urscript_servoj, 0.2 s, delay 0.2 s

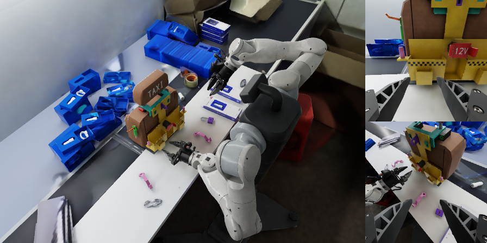R joints -12 8 15 -132 93 56 14, 320 -200 260, 31 52 -79, 65 -73 -23, 58. L joints 113 -73 -58 -110 -7 1 33, 387 87 62, 97 -6 -22, -6 -100 0, 56. Camera -124 705 1227, 36 -53 -77, -83 -56 0
servoj([-0.2161, 0.1420, 0.2687, -2.3039, 1.6243, 0.9703, 0.2457]) # right
rq_move(75) # right
servoj([1.9809, -1.2695, -1.0050, -1.9150, -0.1211, 0.0152, 0.5791]) # left
rq_move(82) # left

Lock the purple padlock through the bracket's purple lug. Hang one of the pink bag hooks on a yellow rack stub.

servoj([-0.8656, 0.1265, 0.8931, -2.3365, 1.8816, 1.0370, -0.0721]) # right
servoj([2.1510, -1.0484, -1.1871, -2.1893, -0.3312, 0.2356, 0.4857]) # left
rq_move(80) # left
